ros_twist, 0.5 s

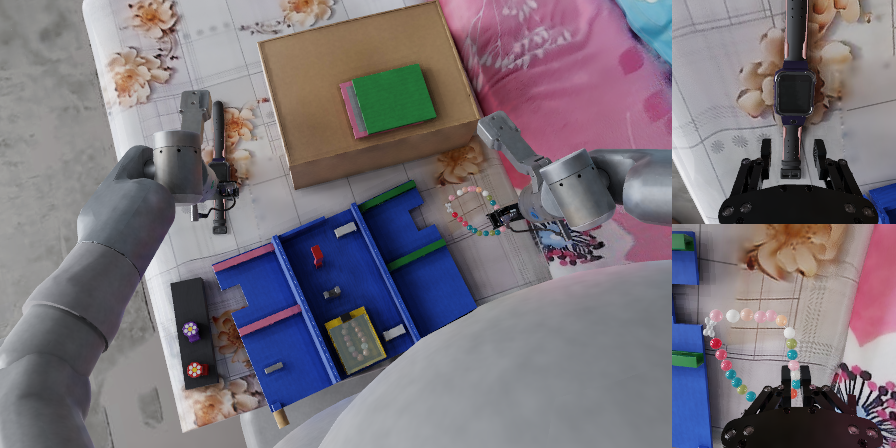R 316 -290 61, 20 3 -98, 16 -99 0, 8. L 494 141 44, 18 -4 -98, -25 -97 -1, 39. Camera 130 51 1026, 25 -8 -96, -31 -95 0

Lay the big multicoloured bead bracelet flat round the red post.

right_twist: {linear: {x: -0.005, y: 0.148, z: 0.139}, angular: {x: 0.00, y: -0.01, z: -0.03}}
right_gripper: {position: 0.001}
left_twist: {linear: {x: 0.000, y: 0.000, z: 0.000}, angular: {x: 0.00, y: 0.00, z: 0.00}}
left_gripper: {position: 0.040}
